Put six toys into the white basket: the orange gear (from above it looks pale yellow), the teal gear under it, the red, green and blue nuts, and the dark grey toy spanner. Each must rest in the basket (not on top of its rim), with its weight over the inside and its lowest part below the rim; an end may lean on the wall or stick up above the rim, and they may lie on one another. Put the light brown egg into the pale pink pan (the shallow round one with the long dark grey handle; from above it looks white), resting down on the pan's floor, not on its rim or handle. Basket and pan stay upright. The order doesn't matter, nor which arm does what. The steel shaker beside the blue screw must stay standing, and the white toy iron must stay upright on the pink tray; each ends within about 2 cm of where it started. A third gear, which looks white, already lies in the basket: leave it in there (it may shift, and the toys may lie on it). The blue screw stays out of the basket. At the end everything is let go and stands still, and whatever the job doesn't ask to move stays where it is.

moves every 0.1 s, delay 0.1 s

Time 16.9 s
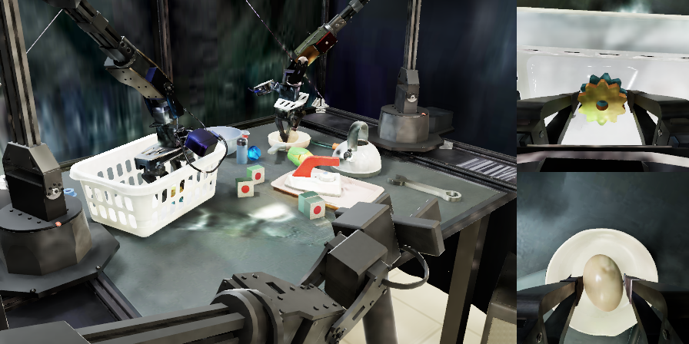C522 R525605571487599511455504411040 L460607472509600499548496588052

R502501501
R502501500
R502501500
R503502500
R502501500
R502501500
R503502500
R502501500
R502501500
R503502500
R502501500
R502501500500499499517 L500499500500501501514
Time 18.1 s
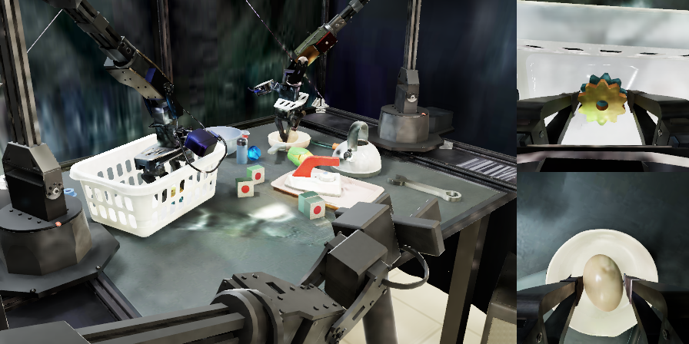C522 R525605571487599511455504411040 L459607473509600499547497588052

R502500500500499499518 L500498500500501501514
R503500500500500499515 L500498499500500500512
R502499501 L501498499
R495488502500500502500 L503483506502500499500
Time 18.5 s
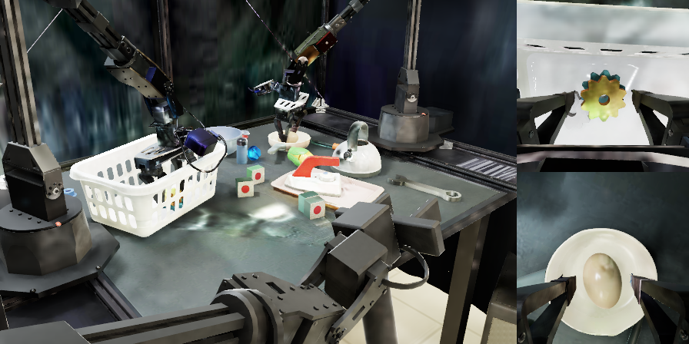C522 R525605571488599511455505411056 L459607473509600499548497588064

R487477503500500505500 L505467512503500498500
R471474510499500509500 L503445518504501498500
R461477517498500512500 L499432521503501499500
R449481527499501516500 L495429531501503500500
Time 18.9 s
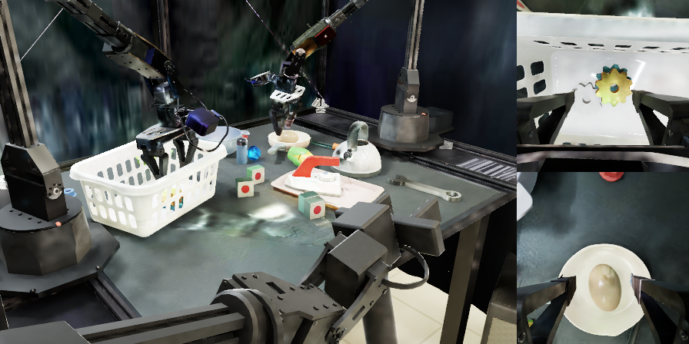C522 R519599573481598511454501411056 L460595477510599501548494587064

R440484532500501519500 L493432539500504502500
R442489533503499518500 L491442554501505502500
R448492533505497516500 L490451564502507502500
R466502526506493508500 L488468574503508502500
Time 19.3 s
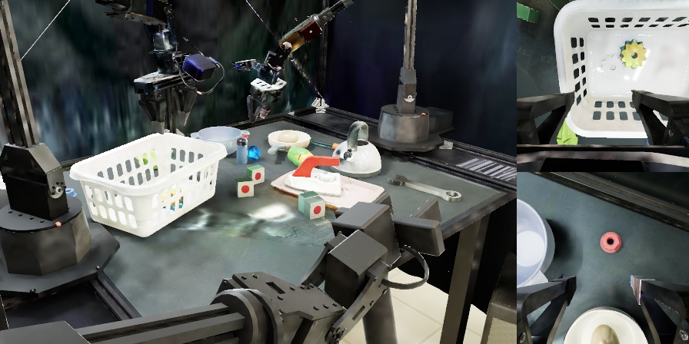C522 R501595584462592512454493411056 L458572492508600501554495584064

R480510519507489501500 L487482579503508502500
R492514510505491498500 L485499581503507503500
R498515504503494497500 L483511579503507503500
R501511500501497498500 L481524575503507502500
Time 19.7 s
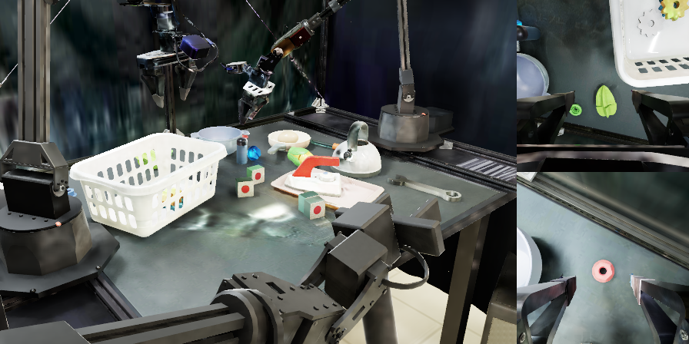C522 R495599590459590514463498407056 L454569520506600503562494578064

R503507500 L479532571503508502500
R502503500 L478540563502507502500
R502502500 L478544556502506502500
R503503500 L483542542502504501500
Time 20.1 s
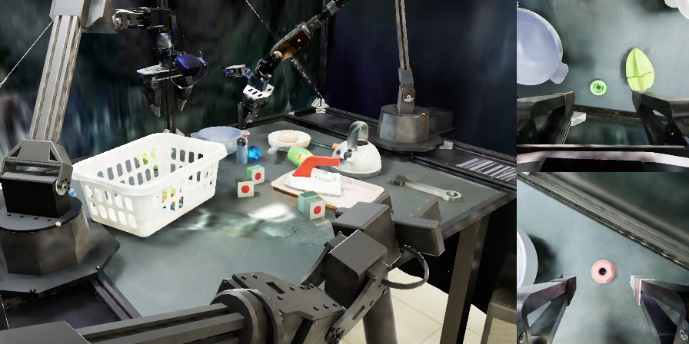C522 R495600590459590514464498407056 L446583544503600504570495571064

R504503500 L488538530503502501500
R504503500 L494532514501501501500
R504503500 L496527502499501501500
R504503500 L500515500
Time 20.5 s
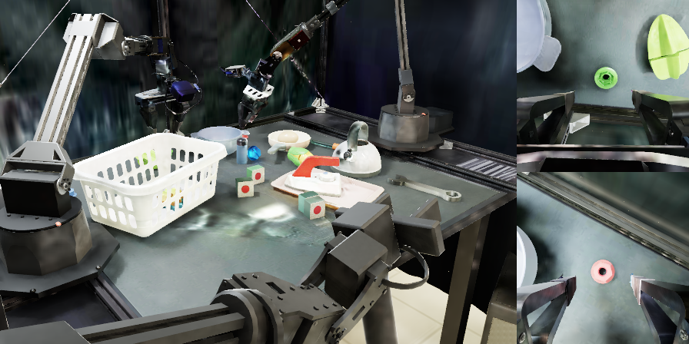C522 R495600590459590514464498407056 L442597553502600504572496570064

R504503500 L501507501
R504503500
R504503500 L501495501
R503502500 L501492502
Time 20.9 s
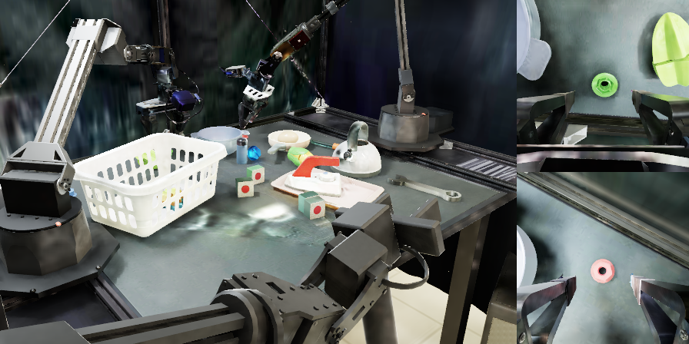C522 R495601590460590514464498407056 L442604552501600501572498569064

R502501500 L501491503
L501491502
L501491502
L501491502
L501491502
L501491502
L501491502
L501491502
L501491502
L501492502
L501491502
R493504501 L500497500501500500490
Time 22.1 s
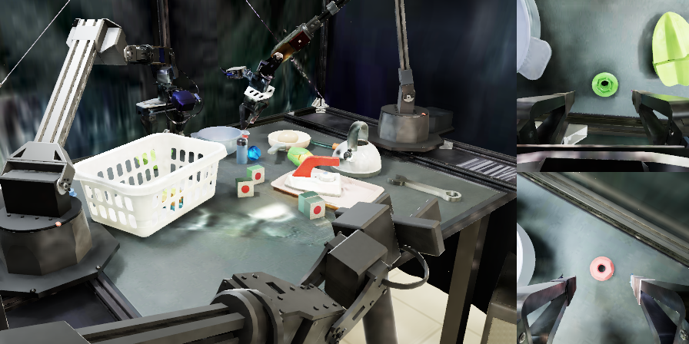C522 R496601590460591514465499406056 L442604553501600501572498569064

R486509503 L499502499501500500490
R483515504 L498507499501500500494
R483517504 L497511498
R494519502500500499500 L497512498
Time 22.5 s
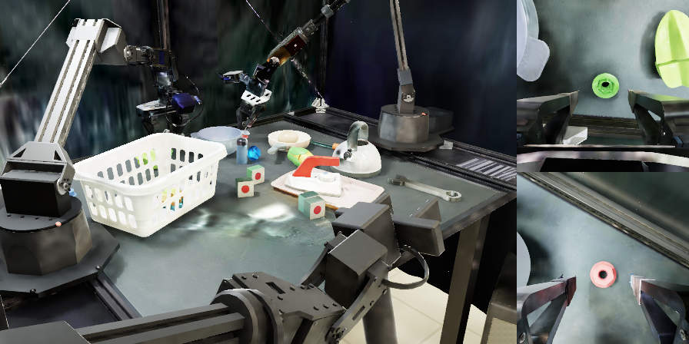C522 R494604590461591513465499406056 L442605553501600502572498569055

R504520500500500498500 L497513497
R502511501 L498512497
R499504501500501501500 L499511498
R497501501 L499508498
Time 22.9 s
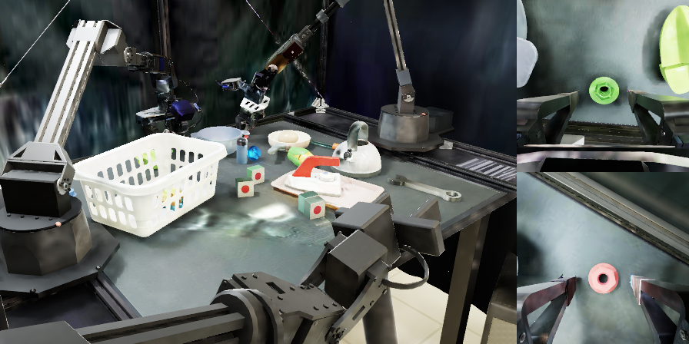C522 R493610591462591513467500406056 L441610553501600503572497569055

R498501501 L499505499
L499502499
L499501499
L499501499
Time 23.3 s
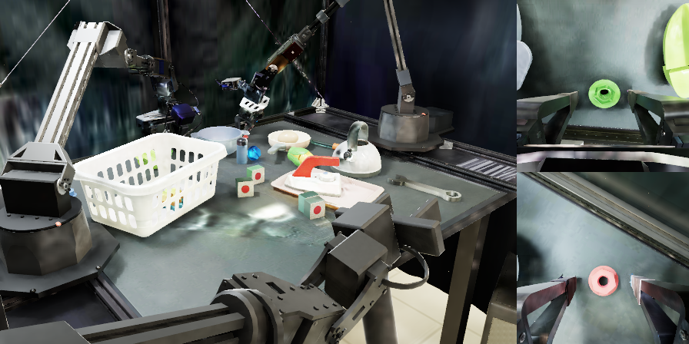C522 R493609591461591514467500406056 L441612553501600502572497569055

L499501499
L499501499
L499501499
L499501499
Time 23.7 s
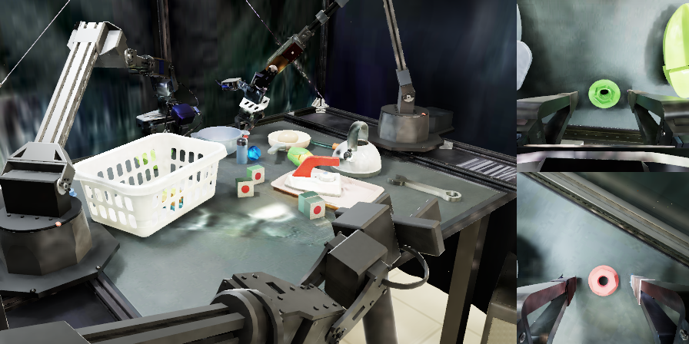C522 R493610591461591514466500406056 L441612553501600503572497569055

L499501499
L499501499
L499501499
hold
R499499500500500500460 L499501499500500500460
R499499500500500500460 L499501499500500500460
R500500500500500500460 L499500499500500500460
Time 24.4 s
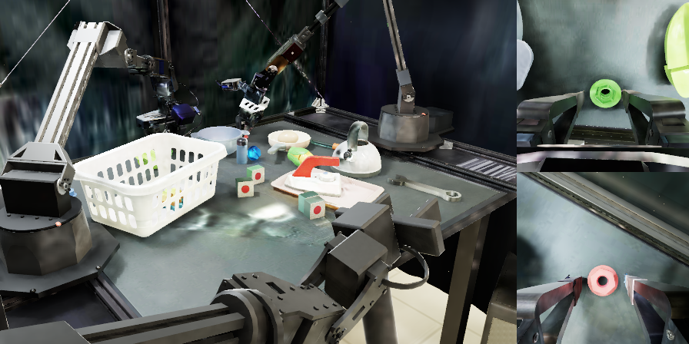C522 R493610591461591514466499406038 L441612553501600503572497569035

R500500499500500500469 L499500499500499500473
R499499500500500500469 L499499499500499500473
R499499500500500500469 L499501498499500500473
hold
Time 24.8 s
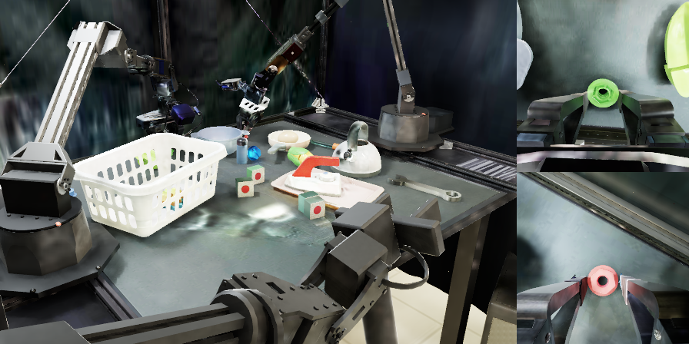C522 R493610591461591514465499406032 L441612553501600503572497569029

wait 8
L500483496
L501466494501500500490
L503445485502499500490
L506426481504498499490
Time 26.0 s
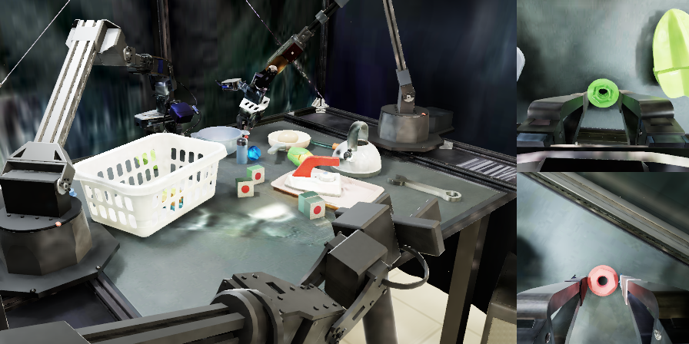C522 R493610591461591514465499406032 L440609550501600500572500569029

L510420468503497499490
L513422457502496498490
L516432444502496498490
L519442435502495497490
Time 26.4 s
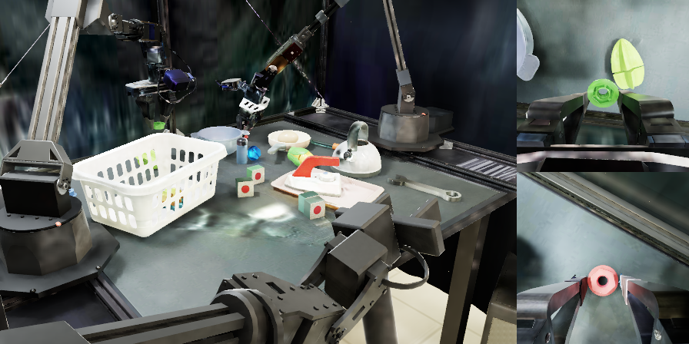C522 R493610591461591514465499406032 L440587538501600500568499574029

L518456428502494497490
L516468424501494497490
L513485421500493497490
L511497419500493497490
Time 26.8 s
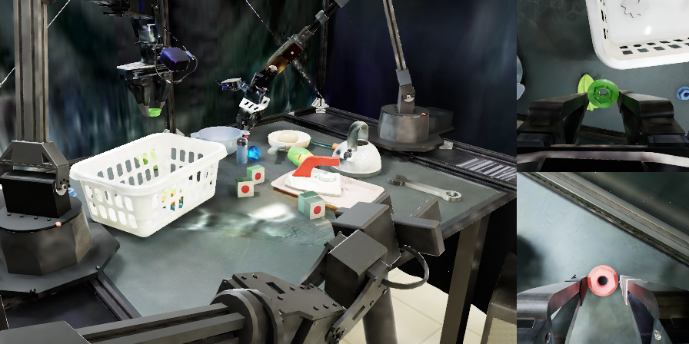C522 R493610591461591514465499406032 L443574512504600499561499579029

L508518425500494497490
L507534430500494497490
L506555447499496498490
L506568461498497499490
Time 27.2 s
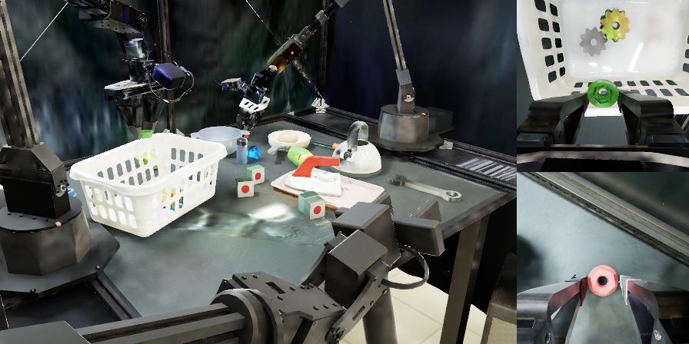C522 R493610591461591514465499406032 L443581486507600498554498584029

L506566477
L506558485
L506543491
L506532494
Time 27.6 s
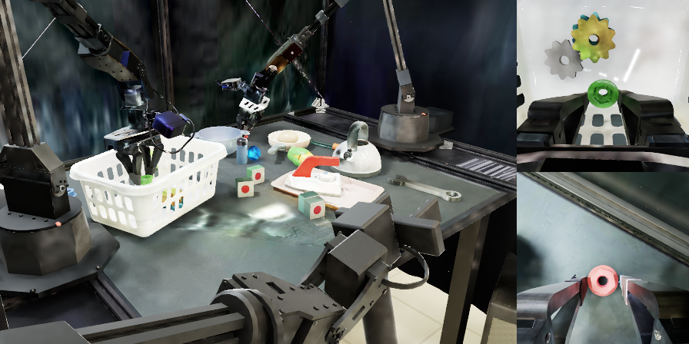C522 R493610591461591514465499406032 L444602478507600497551499586029

L506516500501501499490
L507505506502501499490
L507500505
L506500504
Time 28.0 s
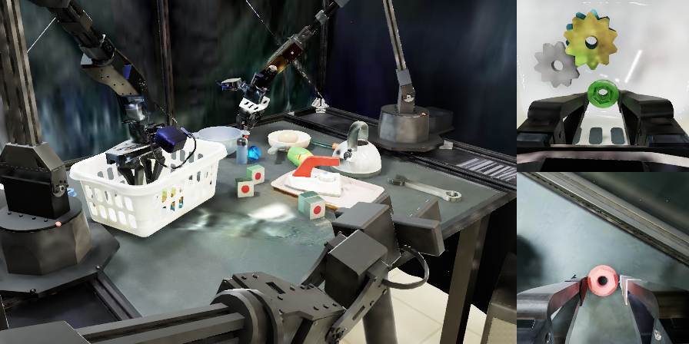C522 R493610591461591514465499406032 L444607478508600497551498586029

L506500504
L506500504
L506500504
L505500504
L504500502
L502500501
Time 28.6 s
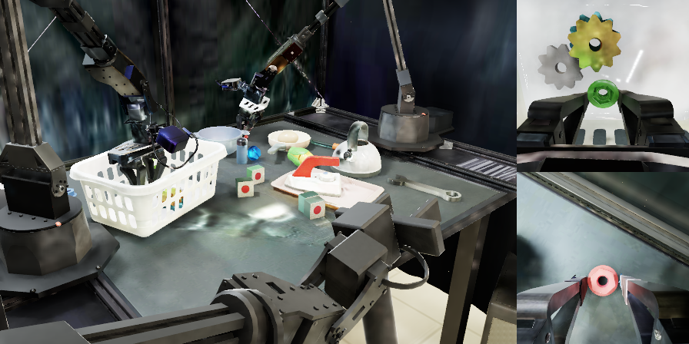C522 R493610591461591514465499406032 L445607479508600498552498586029

hold
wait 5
L500499500500500500529
L500499501500500500529
L500499500500500500524
